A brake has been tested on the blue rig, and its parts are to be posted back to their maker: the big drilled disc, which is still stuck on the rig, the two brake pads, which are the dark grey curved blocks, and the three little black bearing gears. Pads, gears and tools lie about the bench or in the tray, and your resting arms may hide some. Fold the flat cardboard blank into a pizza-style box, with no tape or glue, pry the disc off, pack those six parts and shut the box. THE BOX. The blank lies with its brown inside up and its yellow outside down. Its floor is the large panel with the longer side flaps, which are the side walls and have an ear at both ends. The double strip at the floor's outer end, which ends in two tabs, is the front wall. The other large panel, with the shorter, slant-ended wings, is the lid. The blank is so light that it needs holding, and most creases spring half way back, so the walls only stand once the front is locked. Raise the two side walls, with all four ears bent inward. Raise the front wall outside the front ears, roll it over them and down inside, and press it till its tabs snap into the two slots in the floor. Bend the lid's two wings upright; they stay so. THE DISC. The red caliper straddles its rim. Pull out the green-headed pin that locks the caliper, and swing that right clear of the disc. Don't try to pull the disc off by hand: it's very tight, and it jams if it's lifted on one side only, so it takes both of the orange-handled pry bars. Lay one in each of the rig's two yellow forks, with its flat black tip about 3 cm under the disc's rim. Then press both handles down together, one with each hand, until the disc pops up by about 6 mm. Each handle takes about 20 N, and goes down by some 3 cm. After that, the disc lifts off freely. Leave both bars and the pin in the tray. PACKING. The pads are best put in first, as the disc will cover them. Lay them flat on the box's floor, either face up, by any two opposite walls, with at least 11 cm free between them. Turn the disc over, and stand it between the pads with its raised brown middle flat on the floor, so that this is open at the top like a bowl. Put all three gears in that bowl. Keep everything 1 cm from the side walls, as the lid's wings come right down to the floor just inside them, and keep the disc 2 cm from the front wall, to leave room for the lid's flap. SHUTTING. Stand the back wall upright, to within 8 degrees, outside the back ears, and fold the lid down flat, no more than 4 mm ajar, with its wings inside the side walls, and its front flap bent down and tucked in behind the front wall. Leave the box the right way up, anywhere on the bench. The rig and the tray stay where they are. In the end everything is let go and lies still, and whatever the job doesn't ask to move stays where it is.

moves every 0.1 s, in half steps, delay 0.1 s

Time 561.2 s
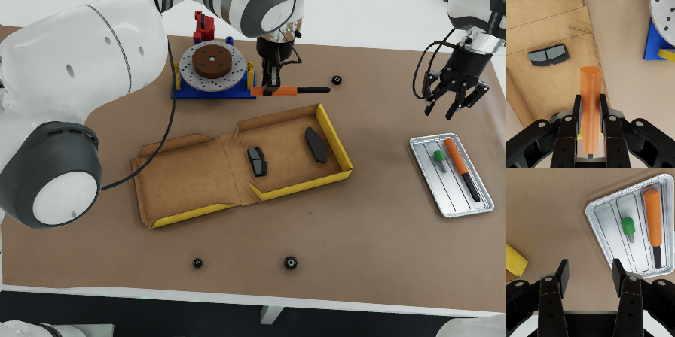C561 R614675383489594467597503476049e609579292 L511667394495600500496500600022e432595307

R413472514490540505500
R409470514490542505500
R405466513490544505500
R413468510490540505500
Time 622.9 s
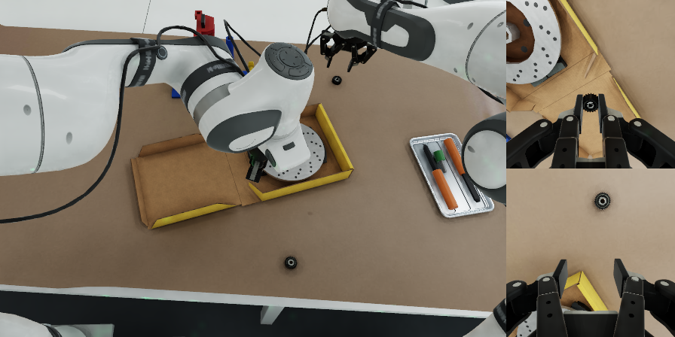C561 R561679426498600507598503479052e592593308 L506678347492599506468503405019e415574282

R540552587503468492500 L585536592492522497490
R538562584503470492500 L581540593492522497490
R529584570504476494500 L577556591492520497490
R522596557504484494500 L570570585492518497490
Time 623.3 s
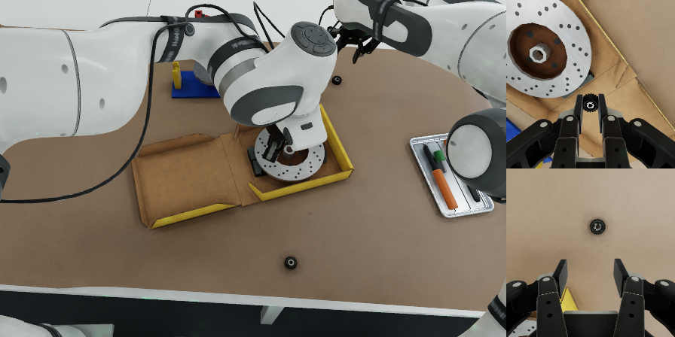C561 R567683435498600507600503496052e593601314 L516678358492600506459502409019e420581295

R515592543504490494500 L559576572492516497490
R507578536506494494500 L544586553492510499490
R502562532506496494500 L531586540494506498490
R502548528506498494500 L520582531496504498490
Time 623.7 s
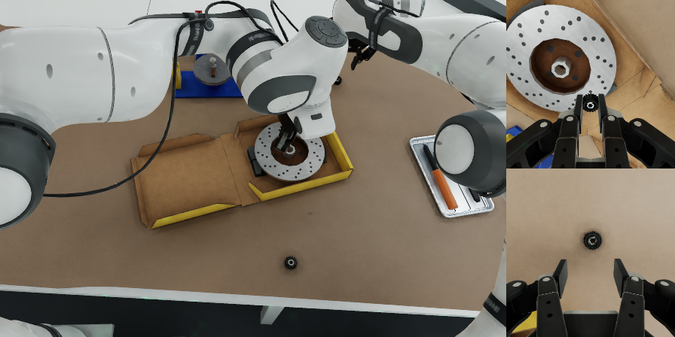C561 R569693438497600506600503501052e594609318 L522684365493600504453501412019e425589304

R504540526506500494500 L516574525
R504536526508500493500 L516564525
R504532526508500493500 L516560525
R504530524507500491500 L518558525
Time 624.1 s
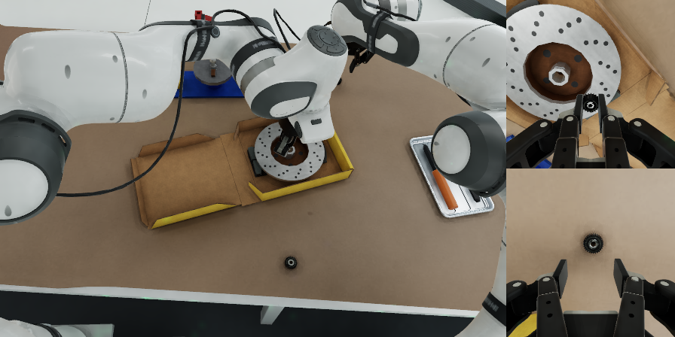C561 R568696439497600506600503501052e594610319 L522689366492600503452499412019e426592307

R506530522505500492500 L518560523500502494490
R504528522505500492500 L518562523500502494490
R504528522506500494500 L518564521
R499526520506500494500 L516562521
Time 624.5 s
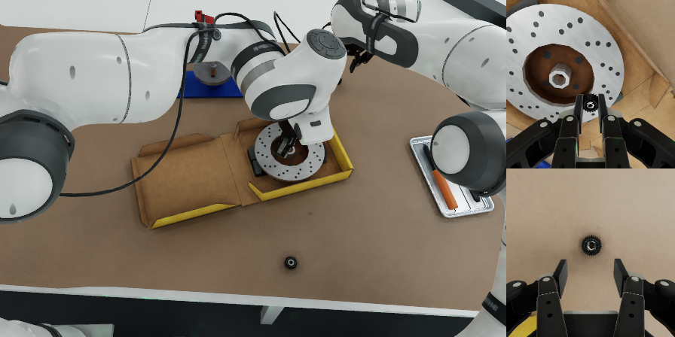C561 R569697439498600507600502502052e594611319 L523691367492600503452499412019e427593307

R499518514 L515556519
R497508508 L515550519
R496498504 L515546517
R498492500 L513544517
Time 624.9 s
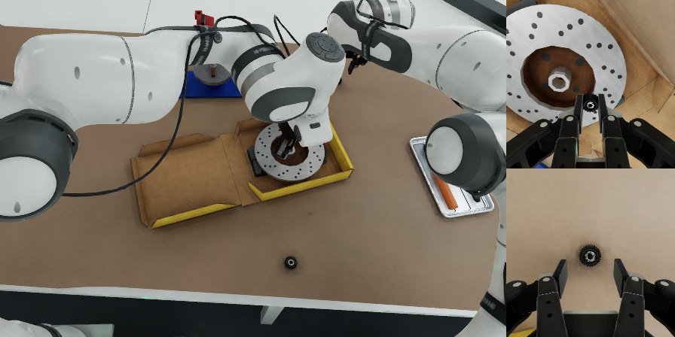C561 R569701442500600509600500503052e593613321 L523693367492600504452499412019e427594308

R502492498 L511542513
R504496496 L509532509
R506498494 L506518506
R506500494 L504502506
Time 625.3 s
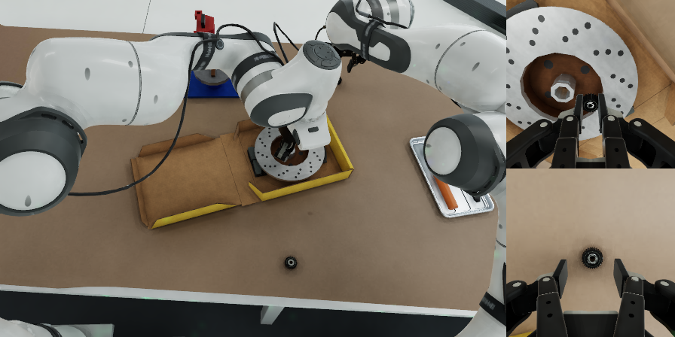C561 R568700442500600510600500502052e593614321 L524699369494600503451500413019e428596310

R506500494 L500492504
R506500494 L498488500
R506500494 L498490496
R504500494 L496494494
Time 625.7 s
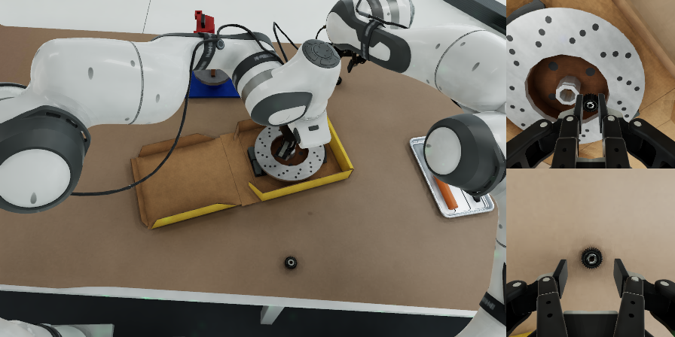C561 R569700442500600510600500502052e593614321 L525699370495600503451500413019e428598311

R502500494 L494496494
R500498494 L492496495
R500498494 L492498497
R500498496 L492498497
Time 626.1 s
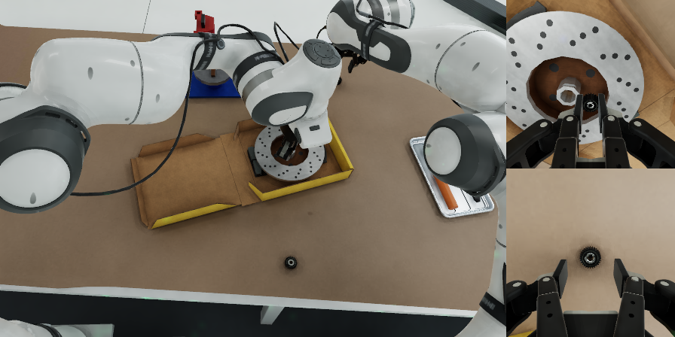C561 R569700442500600509600499502052e593614321 L526699370495600503451500413019e428597311

R500498496 L492498497
R500498496 L492498497
R500498496 L494498496
R500498496 L496498498
L496498498
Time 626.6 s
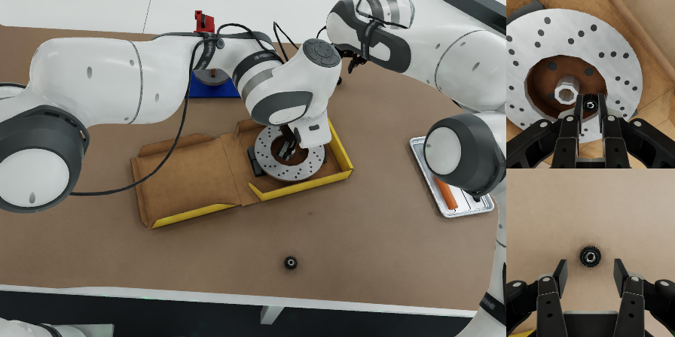C561 R569700442501600509600499502052e593614321 L525699369495600503452500412019e428597311

L496498498
L496498498
hold
hold
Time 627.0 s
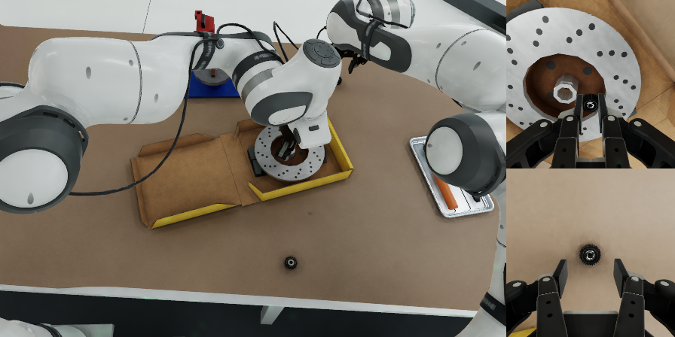C561 R569700441501600509600499502052e593613320 L525699369494600503452500413019e428597311

hold
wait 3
R498524502 L502514500
R498546502 L502526500
R498562504 L504526502
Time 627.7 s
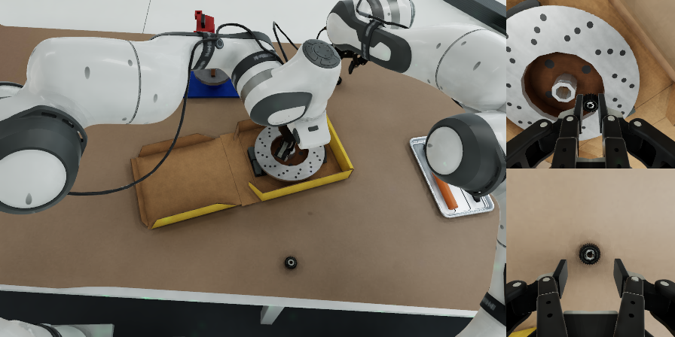C561 R569700441501600508600499502052e593613320 L524699369494600503452500413019e428597311

R497570508 L506520504
R497554512 L511514507
R495536514 L513512509
R495520516 L513512509
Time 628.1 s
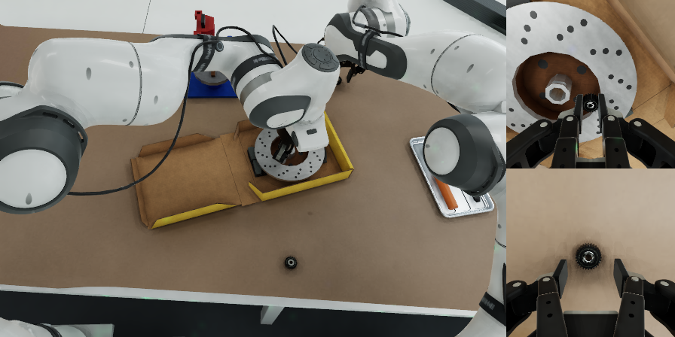C561 R570708439501600507600499502052e593614321 L523700368493600503452499412019e428597311

R495510516 L513512509
R495508516 L511512507
R495508516 L510510503
R495508514502502502460 L510508501500502500516
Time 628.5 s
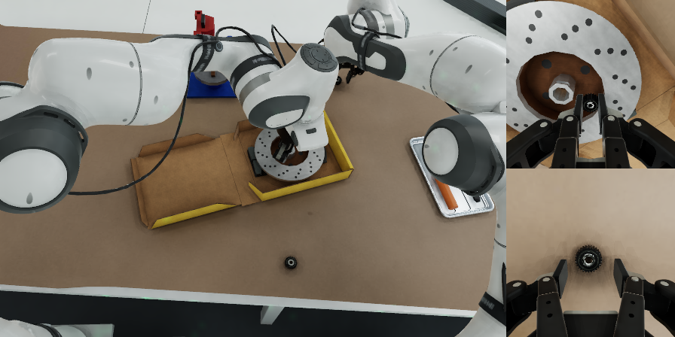C561 R570709440501600508600499502052e593615321 L524701369494600504452500412019e428597311

R497508512502502502460 L508506499500502500516
R497506512502502502460 L506502502500500500516
R497504510502500502466 L506498502500500500508
R498502506500500502472 L504496504
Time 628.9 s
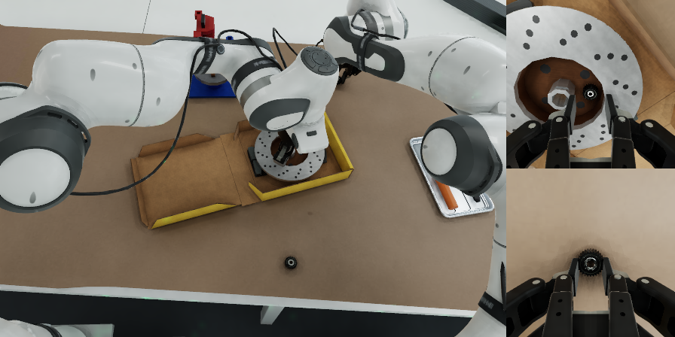C561 R569709441501600509600499501028e593616321 L524702369494600503451500413035e428598311

R498502504500500502472 L502496504
R498502502500500502472
hold
hold
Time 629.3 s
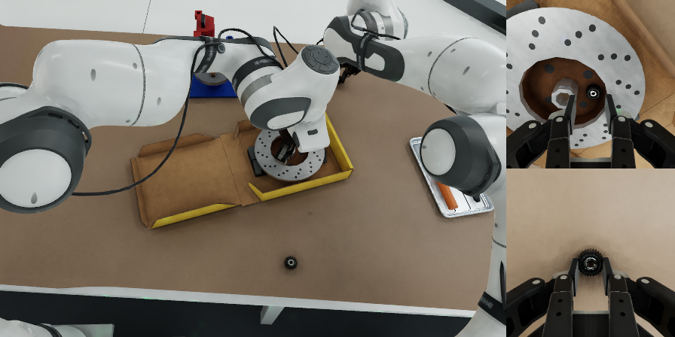C561 R569709441501600509600499501028e593616322 L525701369495600504451501413035e428598311

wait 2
R498456500 L498454496
R498410500 L498410494
R495366492 L498388470498490498519
R494338478 L496382442498482494519
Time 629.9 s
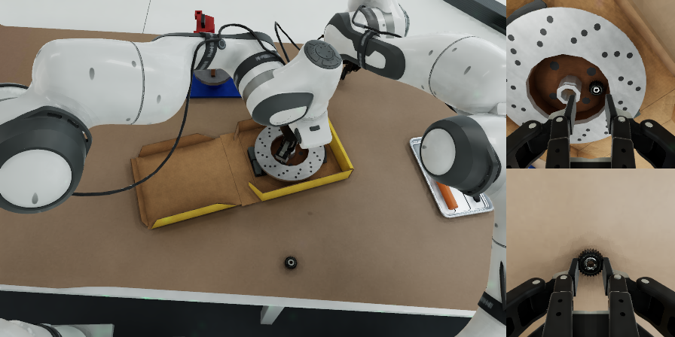C561 R569705443500599511600500501028e593615321 L526697370494600504452501412035e428597311

R486354451494500500490 L490410413497474492518
R477382427494502500490 L482442393497468490505
R474418416492502501490 L472472390497468492500
R468454394492506499490 L468488394497466490500
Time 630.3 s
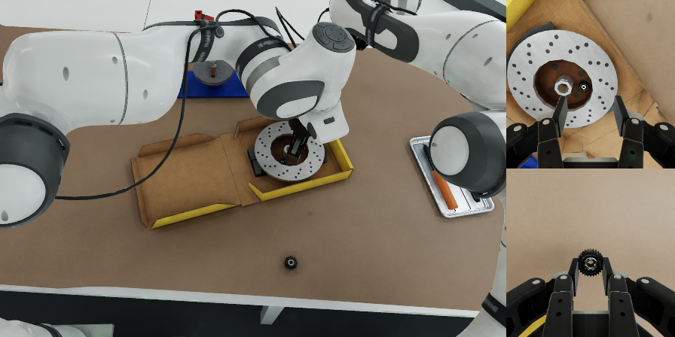C561 R567686443500599513600500501028e592608318 L529684361498600503463502407054e427590304

R467476380492506499490 L467496398499466490500
R465484370492508499490 L469496400499464488500
R476486389494506500490 L467496424501474492500
R480486387496506500490 L467494424501472492500
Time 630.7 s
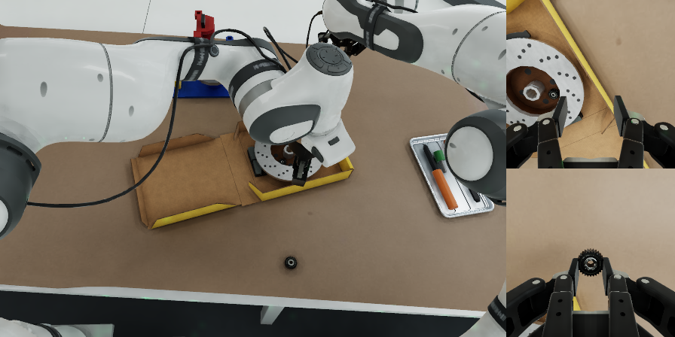C561 R559683431500599510600500498028e591597311 L530684346504600501479502402054e423583296

R480486385498508500490 L468492422501470492500
R475488377498508500490 L472492412501466488500
R482488393498508500490 L469494430501474492500
R480486389498508498490 L465494430503472492500
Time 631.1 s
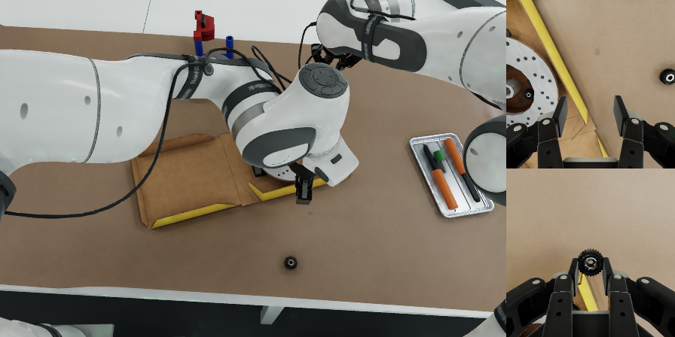C561 R555683422500600510600500496028e591590305 L530683337507600501491501400054e421579290

R480486387498508500490 L465494428503470492500
R475488377498508500490 L468494418503466490500
R485488395498506500490 L467496434504472494500
R484488393498508500490 L465496434504472494500
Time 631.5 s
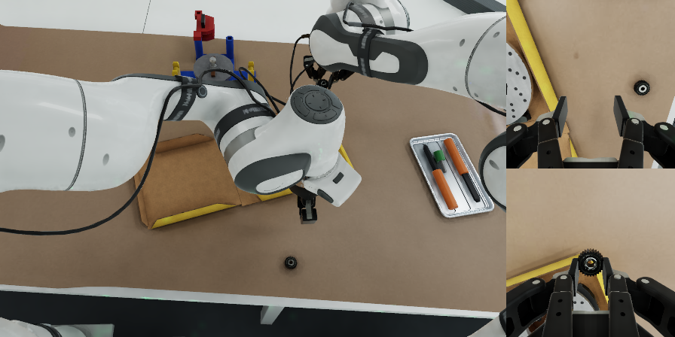C561 R549684410501600509600500493028e590583297 L531683325512599501505501400054e419575282

R484486389498508500490 L467496430503468492500
R480488381498510500490 L470498422503464490500
R487488397500508500490 L468500438505472492500
R487488395500508500490 L466512442506474494500
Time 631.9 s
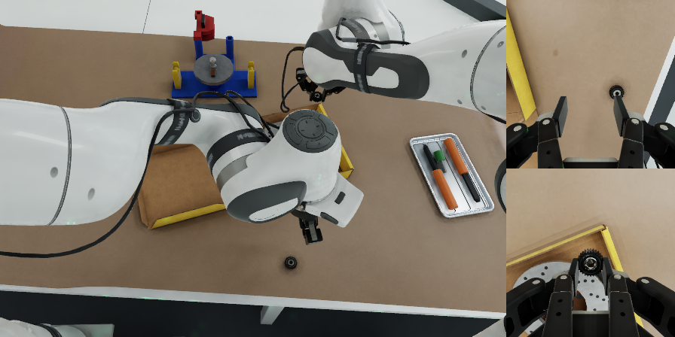C561 R544684401501600509600500491028e589579292 L531682315515599501517499401054e418572275

R486488391500508500490 L466524446506472494500
R482490381500508500490 L470534442505470492500
R489490399500508498490 L471530454504476494500
R491502398500508498490 L470546468506482496500
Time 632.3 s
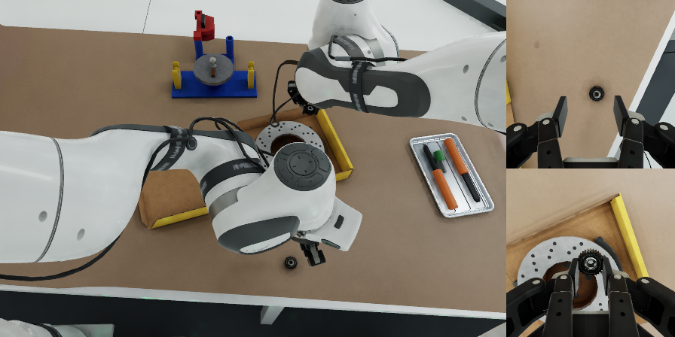C561 R539684390501600509599500489028e588575285 L531685306518598504528498404054e417571270

R493514400500508500490 L469560484506484498500
R495520408500508500490 L470564494506488498500
R502532422500506500490 L476562496504492498500
R510534439 L484554495
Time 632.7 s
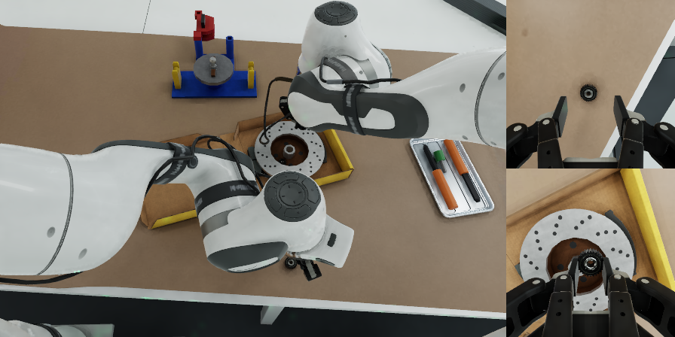C561 R534687380501600509599500487028e588573281 L529692303519598507534500406054e417571270

R517534453 L488546499
R519530461 L490540501
R518524467 L488532503
R516520473 L488524501
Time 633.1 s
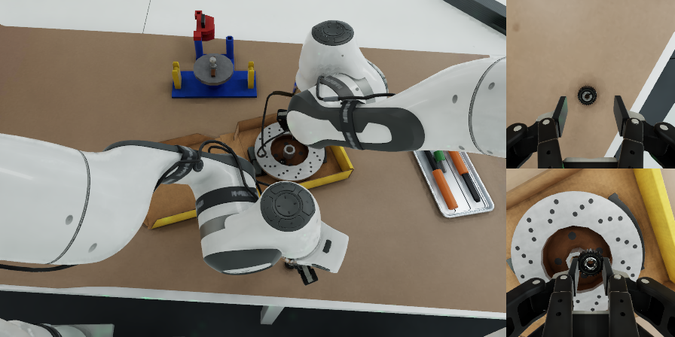C561 R534692376500600509599501486028e587573280 L528697303519598507535500406054e419572273

R516520477 L488518501
R515520479 L488514501
R515522481 L488512501
R515524483 L488512503
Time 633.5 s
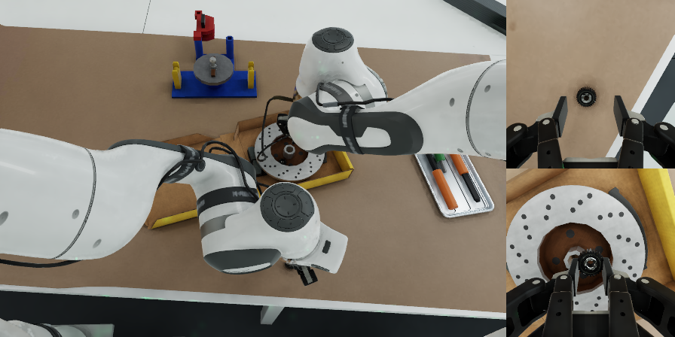C561 R534695375500600508599501485028e587573280 L528698303519598507535500406054e419573275

R517522483 L488510503
R517516485 L490508503
R519510485 L494502500
R519504485
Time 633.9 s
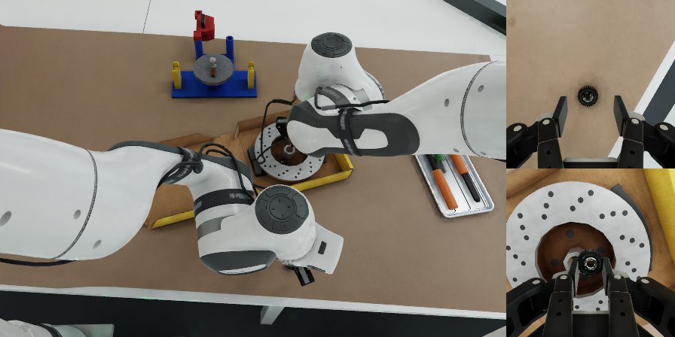C561 R533698375499600508599502485028e587574282 L527700303520598507535499406054e419573275

R519502485
R519502485 L498496502
R519502485 L498496502
R519500485 L498496502
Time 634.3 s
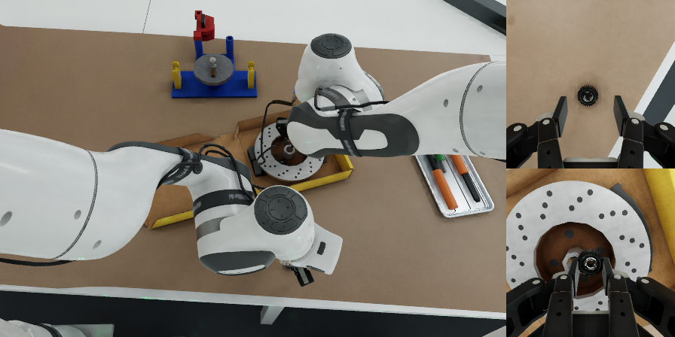C561 R534698375500600508599501485028e587574282 L527700303520598507535499407054e419573275

R515496489 L498496502
R513492491 L498496502
R510488493 L498496502
R506488496 L498496502
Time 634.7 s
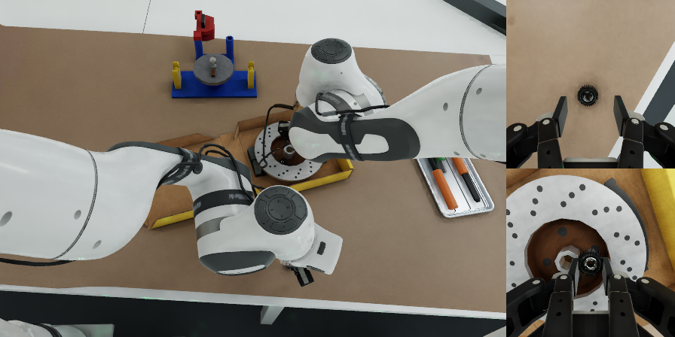C561 R535699374501600508599500485028e587573281 L527700303520598507535499407054e419573275

R502492496 L498496502
L498496502
L498496502
R500504502
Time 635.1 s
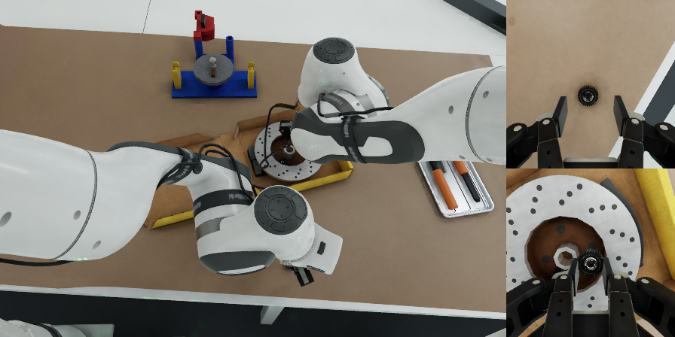C561 R536697373502600509599500485028e587572279 L527700303520598507535500407054e419573275

R498504502
R498504502
R498504502
R498504502
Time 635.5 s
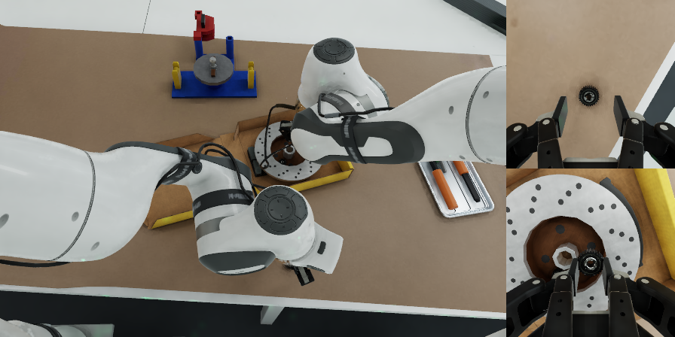C561 R536698373502600509599500485028e587573279 L527699303520598508535500406054e419572274

R498504502
R498504502
R498504502
R498504502
R498504502
R498504502
R498516502 L500524500
R496526504 L500546500
R496524504 L502562498
R496518506 L510572493
R497508508 L517562487492502497500
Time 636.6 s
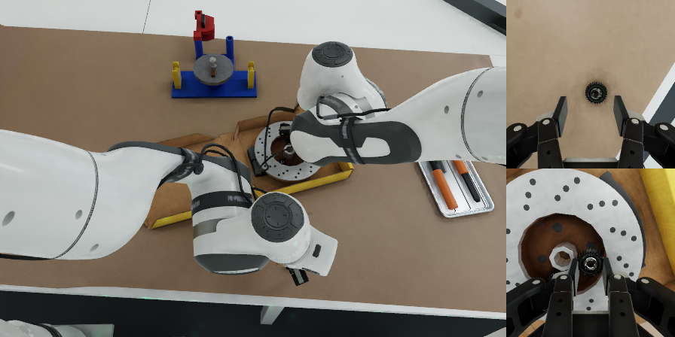C561 R536701372502600508599499485028e587573281 L524703304518598511536504407054e419573275

R497500510 L521548486490502497500
R497496510 L523532488492502497500
R497496508 L524520492494502496500
R498498506 L524514494496502496500
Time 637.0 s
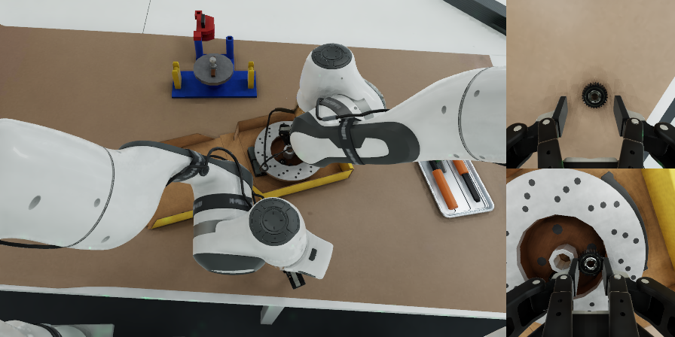C561 R536701373502600508599500485028e587574282 L524708304518598509536502407054e421574279

L524514494496500496500
R500500502500502500514 L522514494496500496460
R498502500500502500514 L518514495496500498460
R498502500500500500514 L512510497496500498460
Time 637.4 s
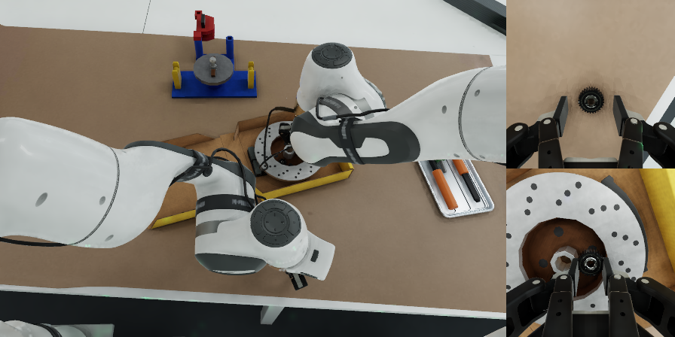C561 R536701373502600509599500484031e587574282 L526708303519598509536502407044e422575280

R498502498500500500508 L506506500498500500464
L502502500498500500471
L498500498500500500472
L496500498500500500472
